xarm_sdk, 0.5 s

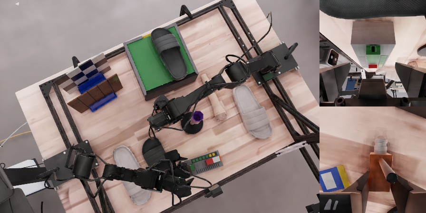R 5 28 19, 16 4 -99, 24 -97 0, 26. L -246 65 77, -10 -72 -69, 99 -15 0, 79. Camera -164 170 1386, 16 -9 -98, -45 -89 1
right.set_servo_cartesian([5.3, 27.6, 19.5, -180.0, -9.5, 14.2])
right.set_gripper_position(277)
left.set_servo_cartesian([-245.8, 64.9, 77.0, 179.8, 46.5, 81.4])
left.set_gripper_position(840)

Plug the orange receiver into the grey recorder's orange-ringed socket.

right.set_servo_cartesian([-5.2, 38.6, 77.3, -177.1, -9.4, 27.0])
right.set_gripper_position(0)
left.set_servo_cartesian([-246.3, 64.0, 80.3, 180.8, 46.9, 82.1])
left.set_gripper_position(850)
